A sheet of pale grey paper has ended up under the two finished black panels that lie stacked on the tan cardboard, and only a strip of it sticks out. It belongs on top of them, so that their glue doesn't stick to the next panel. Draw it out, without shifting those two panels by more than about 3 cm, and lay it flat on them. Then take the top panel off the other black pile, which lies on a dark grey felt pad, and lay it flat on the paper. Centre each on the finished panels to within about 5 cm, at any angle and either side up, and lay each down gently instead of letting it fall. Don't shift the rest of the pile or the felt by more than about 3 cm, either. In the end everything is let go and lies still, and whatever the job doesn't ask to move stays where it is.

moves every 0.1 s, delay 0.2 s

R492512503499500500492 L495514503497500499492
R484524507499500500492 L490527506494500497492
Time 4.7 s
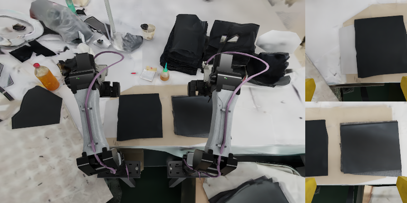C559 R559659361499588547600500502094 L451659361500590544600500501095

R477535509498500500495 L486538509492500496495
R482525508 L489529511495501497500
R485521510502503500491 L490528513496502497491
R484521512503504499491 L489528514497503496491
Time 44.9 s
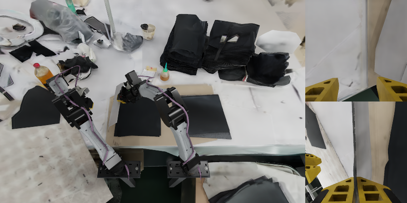C559 R453720384428569503569572494001 L413723372543590497591457500042

R496497502
R497497502
R497497502
R496496502
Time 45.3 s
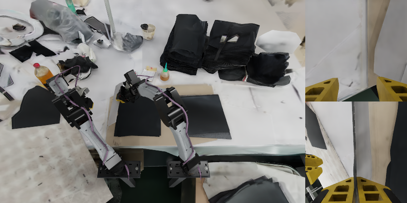C559 R452720384428570503569572493001 L413723372543590497591457500042

R496496502
R497497502
R499499501
hold
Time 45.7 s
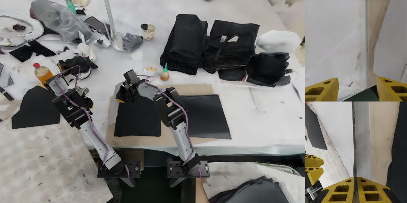C559 R451719384428569503569572493001 L413723372543590497591457500042

hold
R506508501
R512517500
R524522498
R533523496
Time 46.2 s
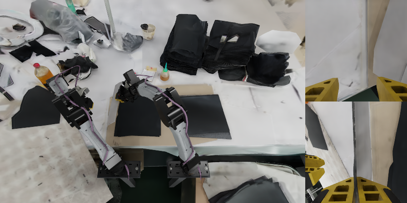C559 R451719385428569504569572494001 L413723372543590497591457500042

R537519499
R537515499502498502500
R531517498504497501500
R525515498505496503500
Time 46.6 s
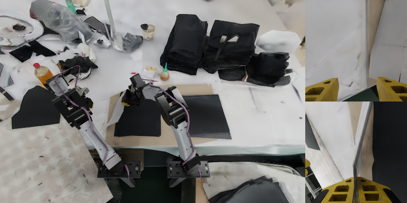C559 R462730383429571502570570489001 L413723372543590497591457500042

R516514500505496504500
R510518499504497504500
R506519499503497503514
R506522497502497502509
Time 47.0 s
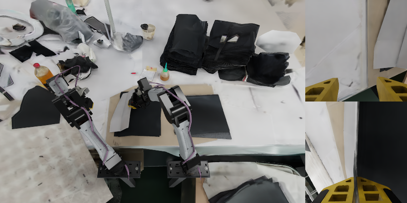C559 R468736384429570504570571492001 L413723372543590497591457500042

R508521497501498502519
R509518497501498502511
R515514497501498502513
R520511496500498502507
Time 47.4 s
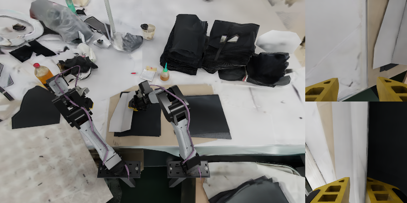C559 R469742383429570504570571493021 L413723372543590497591457500042

R529506494
R534502493500498502500
R536488492500497502500
R534472492501497502500
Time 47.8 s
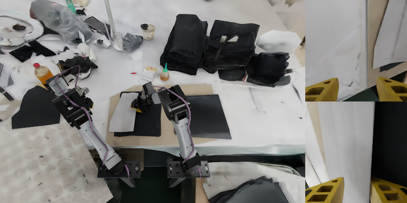C559 R476746383429570504570571492028 L413723372543590497591457500042

R534462492501497502500
R534457491502496500500
R536460488502496498500
R531472485501496498500
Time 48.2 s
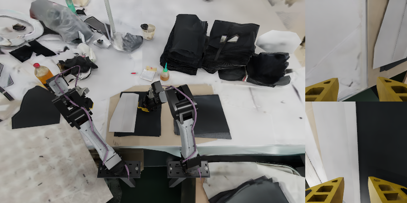C559 R487739385429570506570571493028 L413723372543590497591457500042

R529482483502497491500
R529490483504497485500
R533494484507498480500 L512507502500501500500
R537495487509499477500 L525515505500502501500
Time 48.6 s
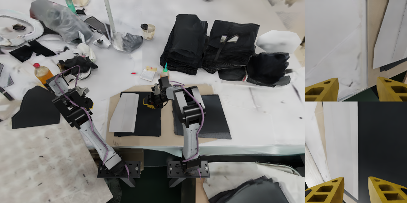C559 R494733384432573508573568496028 L413723372543590497591457500042

R537497488509500477506 L534520507
R536499490509500477506 L537516515503502505500
R532500491507500480500 L529508519506501506500
R532500491507500481500 L526508520508500506500
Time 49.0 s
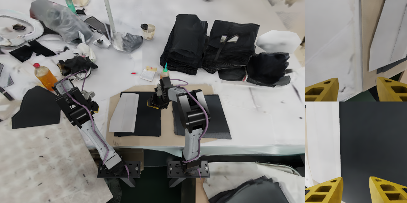C559 R504732382450585516586550501033 L424732370545589490589455500042

R532500491507499481500 L527511520507500506500
R529499491507499482500 L526511518506499505500
R529497493508499482500 L529512520506500504500
R529497493508499482500 L530512520507500504500
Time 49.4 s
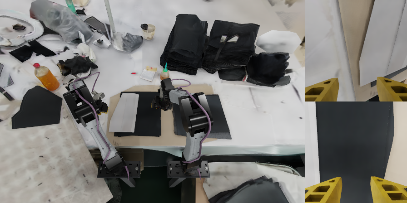C559 R512734381466591522594534503033 L434738372541591490591458498042

R527496493508499483500 L528510519507499504500
R529497494510499481506 L518503517507498503500
R531498495511499478506 L506496517507498502500
R535501496509499482500 L499492515507498501500
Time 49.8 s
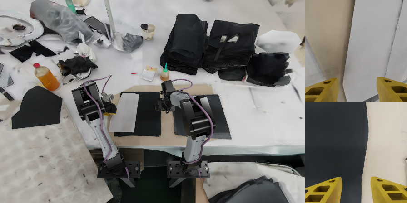C559 R519734379479594527598521504035 L443744374539592488592461496042

R535502498507499487500 L498491512506498501500
R533502500506499491500 L498490511506498500500
R530502500505499494500 L499490510505499500500
R524501501504499496500 L499491508505499500500
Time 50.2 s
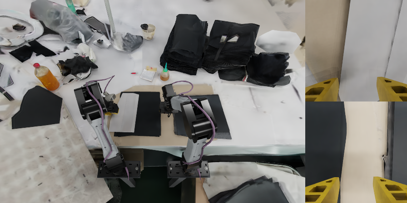C559 R526737378493594532600505507039 L444745375537592490592462495042

R518500500503498498500 L500494506503499500500
R515499500503498499500 L500497504
R513501497
R512502496
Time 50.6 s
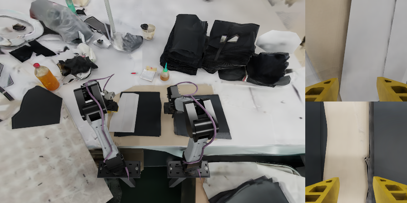C559 R533738379496593535600502506039 L444742378537593495593463495042

R511503495
R511503496
R508503495
R505502494
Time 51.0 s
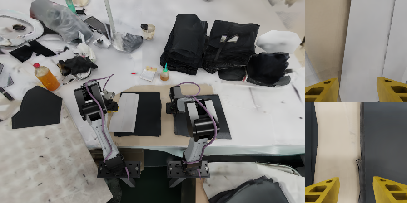C559 R536739379497593537600501506039 L444742378537593495593463495042

R502502493
R502502492
R502502493
R502502493
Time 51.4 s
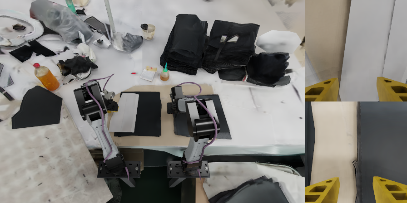C559 R537739380497593537600501507039 L444742378537593495593463495042

R502501494
R502499497
R501497499
R500497500
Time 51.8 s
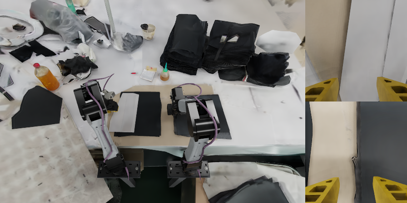C559 R538741378496593536600501508039 L444742378537593495593463495042

R500497500
hold
hold
hold
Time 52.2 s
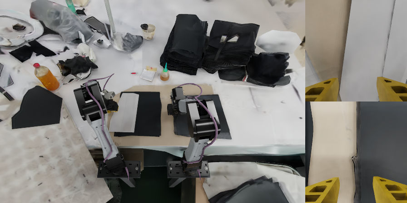C559 R538740378496593536600501508039 L444742378537593495593463495042

hold
L500504499
L500507498
L500508498
L500511497
L500513495
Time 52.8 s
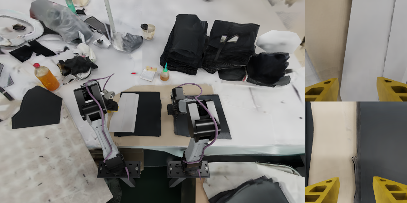C559 R538740378496593536600501508039 L444742378537593496593463495042

L501514494
L501517492497500499500
L502519490497500498500
L502519490496500498500
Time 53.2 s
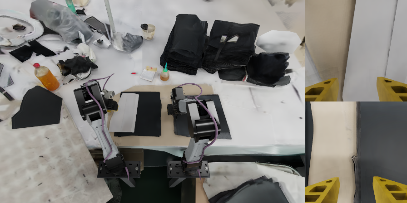C559 R538740378496593536600501508039 L443742380536593498593464494042

L503519489496500498500
L503519491497500498500
L503519491497500498500
L503520491496500498500
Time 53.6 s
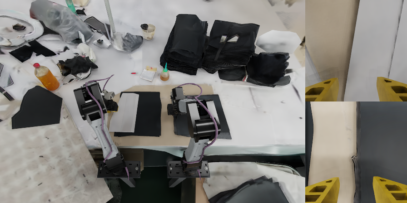C559 R538740378496593536600501508039 L443745379536593498593464494042

L503520491496500498500
L504520491496500498500
L503519491497500498500
L504519491497500498500
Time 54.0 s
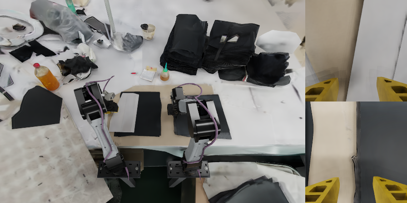C559 R538740378496593536600501508039 L443747379536593497593464494042

L504519490497500498500
L504520490496500498500
L504517490496500498500
L504517490496500498500
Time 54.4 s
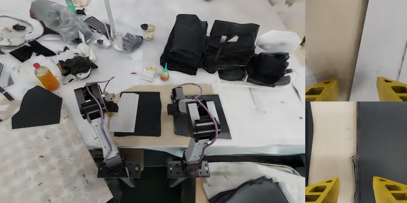C559 R538740378496593536600501508039 L443749379536593498593464494042

L500500500500500500500
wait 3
L504501499
L508501498
L511501498
L513501496
L516501496
L518501495
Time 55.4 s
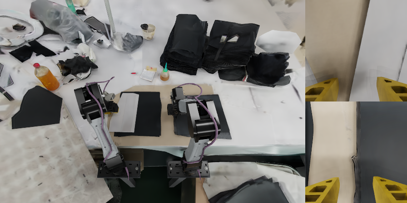C559 R538740378496593536600501508039 L443749379536593498593464495042

L515498496
L512494496
L511489496
L510484496
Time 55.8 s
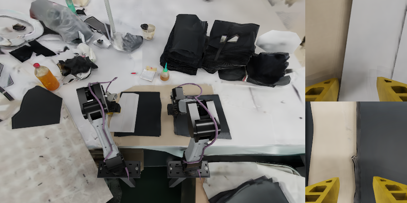C559 R538740378496593536600501508039 L447749379535594498593465495042

L512481496
L513480494
L515482493
L515483492
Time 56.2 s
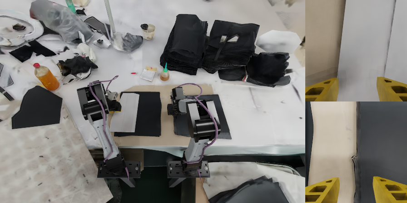C559 R538740378496593536600501508039 L448744380535594500594465495042

L516483492
L517483492
L518484492
L519486491
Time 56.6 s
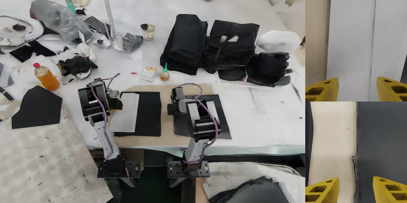C559 R538740378496593536600501508039 L451739380535594500594465494042

L518492490496501495500
L517497490494502491500
L513501491494502489491
L510504494495502488491
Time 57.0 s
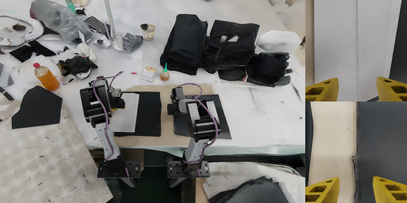C559 R538740378496593536600501508039 L455736379536593499593464494042

L507509494496502489485
L503511492496501491489
L500510493496501493482
L498509495497502495488
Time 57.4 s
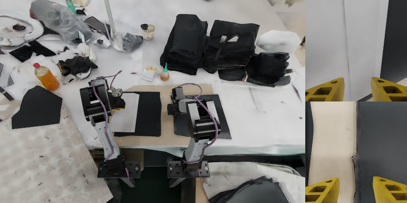C559 R538740378496593536600501508039 L457736379545589496589455495024

L497510496497502496482
L496510495497502496488
L498509494497501496500
L501507494497501497500
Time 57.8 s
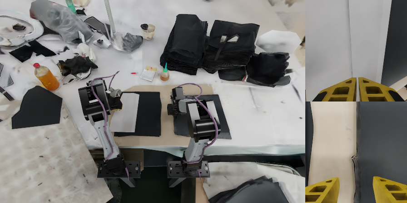C559 R538740378496593536600501508039 L455737379547588496588453494000

L503506494497501497500
L504506494497502497500
L504506494498502497500
L504506494497501497500
L503506495498501498500
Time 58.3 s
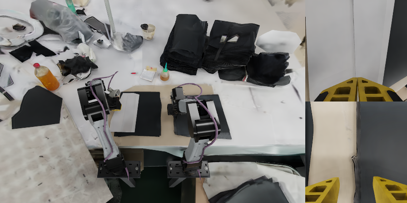C559 R538740378496593536600501508039 L455737379548588496588452494000

L502504496
L501502497
L501501498
L501501498
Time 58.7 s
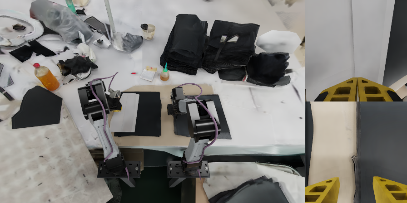C559 R538740378496593536600501508039 L455739378549587494587450494000

L500501498
L500501498
L500501498
L500501498
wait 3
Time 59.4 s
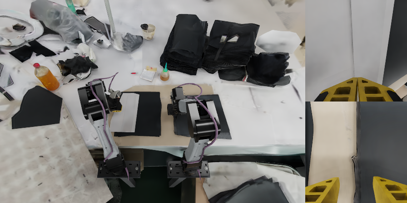C559 R538740378496593536600501508039 L456739378550587494587450494000

hold
L485502501500500504526
L469503501500500509526
L469503502500500509518
L468506504501501511517
L471510505501502511517
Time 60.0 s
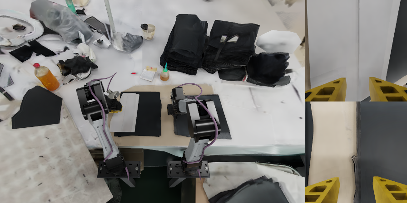C559 R538740378496593536600501508039 L452740377548587494587452496025

L478517504501502509509
L482522506501502507500
L488517507502502506500
L492515507503502506500
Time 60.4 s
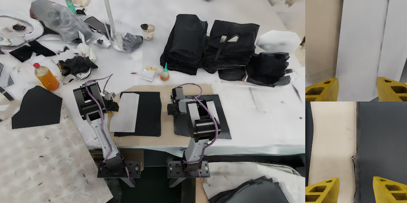C559 R538740378496593536600501508039 L445744376543590493590457497042

L494512508504501505500
L498510507503501505500
L502509505502501504500
L504506504501501504500
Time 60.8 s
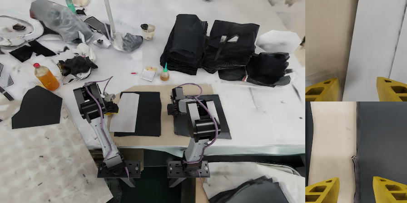C559 R538740378496593536600501508039 L445748377542591494591458496042

L505504503501501504500
L506503503501501504500
L509503503501501504500
L511503503501501504500
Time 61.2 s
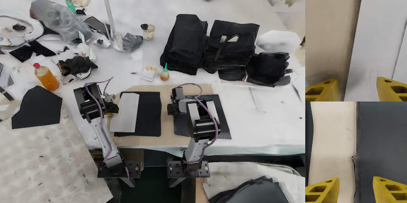C559 R538740378496593536600501508039 L445748377542591494591458496042

L509503503501501503500
L506503502501501503500
L504503502501501503500
L504503502501501503500
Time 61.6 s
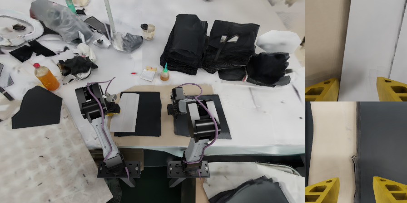C559 R538740378496593536600501508039 L447748377541591494591459496042

L504503502501501503500
L504503502501501503500
L504503502500501503500
L504503502
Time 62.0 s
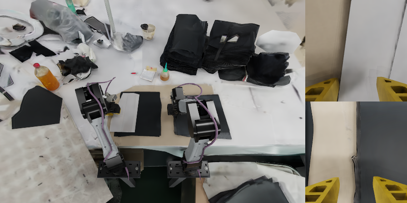C559 R538740378496593536600501508039 L447748377541591494591459496042

L504503502500501503500
L504502502500501503500
L504501502500501503500
L504501502501502503500
L504500502501502503500
L505499502501502503500
L506497502501502503500
L507495502501502503500
L507492502501501503500
L507489502
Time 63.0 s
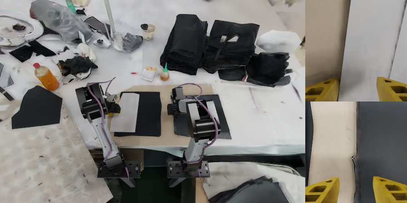C559 R538740378496593536600501508039 L447748377541591494591459496042

L506486502
L506483503501500503500
L505479505502500503500
L505476506503500503500
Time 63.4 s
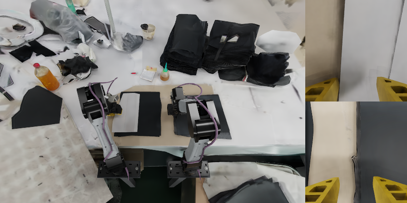C559 R538740378496593536600501508039 L450748376541591492591458496042

L505475507503500503500
L507474507503500503500
L508475506503500503500
L505479507504500503500
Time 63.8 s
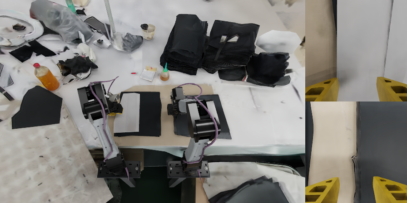C559 R538740378496593536600501508039 L452745375541591491591459496042

L502482507504500503500
L500486506504499503500
L500488506503500503500
L500488506503500503500
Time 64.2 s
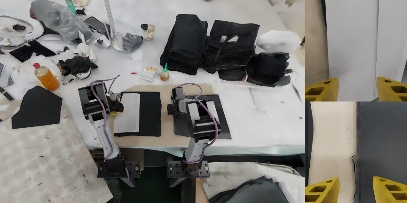C559 R538740378496593536600501508039 L453742376541591492591459496042

L500488506504500503500
L500489506503500503500
L499492505502500502500
L499498502
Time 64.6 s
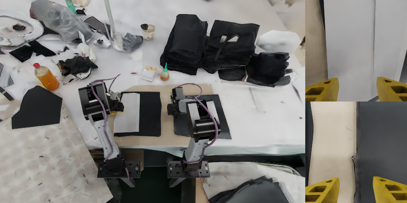C559 R538740378496593536600501508039 L453740377540592494591460495042

L498501501
L498501501
L499501501
L499501502
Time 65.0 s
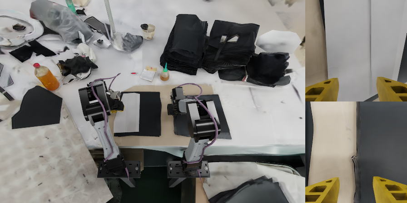C559 R538740378496593536600501508039 L453739377539592494592461495042

hold
hold
L500502499
L500503498
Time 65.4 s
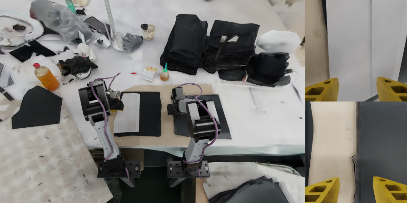C559 R538740378496593536600501508039 L453739378538592495592461495042

L500503498
L500503498
L500502498
L500502499
L501502499
L501502499
L500502499
L500502498
L500502499
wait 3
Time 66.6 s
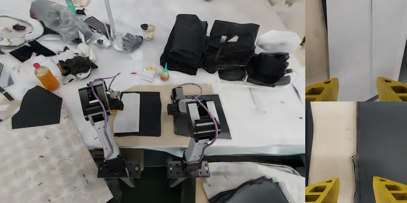C559 R538740378496593536600501508039 L453739377538592494592461495042

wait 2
R485495499496499505495
R471491498493498511495
R470490500493499511500
R462489498491498515493
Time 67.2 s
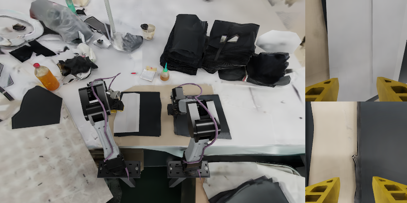C559 R536739378493594534600504508035 L453739377538592494592461495042

R457491493488498517493
R463494491488498514500
R459497490487497516493
R456501488485497517493
